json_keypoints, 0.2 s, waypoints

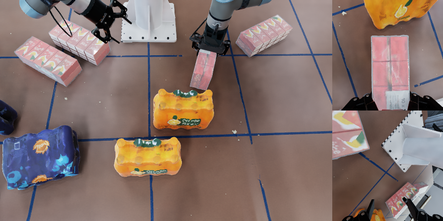R 234 -96 177, -3 63 -78, -64 59 50, 82. L 281 236 90, 0 0 -100, -32 -95 0, 72. Camera 852 -4 791, -42 7 -90, 6 100 5
{"right": {"points": [237.6, -170.8, 270.2, 266.3, -125.6, 151.4, 201.0, -66.0, 201.9]}, "left": {"points": [281.2, 235.3, 209.7, 266.1, 192.3, 89.6, 296.0, 279.2, 89.9]}}

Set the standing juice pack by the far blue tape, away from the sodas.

{"right": {"points": [219.1, -260.7, 262.8, 227.0, -233.0, 137.4, 209.2, -156.8, 187.6]}, "left": {"points": [327.0, 305.2, 248.6, 324.9, 267.5, 128.5, 328.7, 343.7, 128.7]}}
